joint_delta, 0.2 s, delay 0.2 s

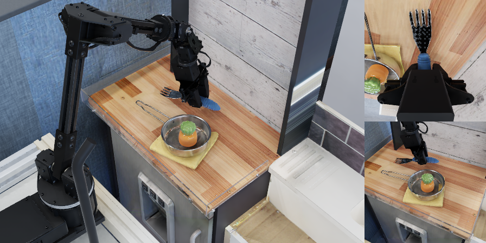R joints 17 21 12 -16 54 -86, 349 63 44, 11 -24 -96, 93 38 1, 24. Camera -184 -559 816, 43 55 -72, 78 -62 0

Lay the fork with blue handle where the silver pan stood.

R510483511506501486490
